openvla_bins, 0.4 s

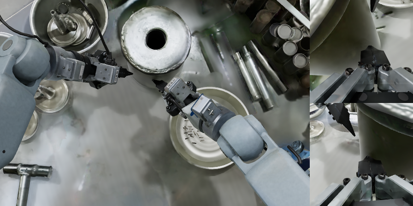R 0 -55 1046, -62 -44 65, 64 -77 9, 0. L -64 -76 1053, 69 4 72, -20 97 14, 0. Camera 1160, 0 -15 -99

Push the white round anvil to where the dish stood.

128 126 126 128 128 128 0 128 128 128 128 128 128 1
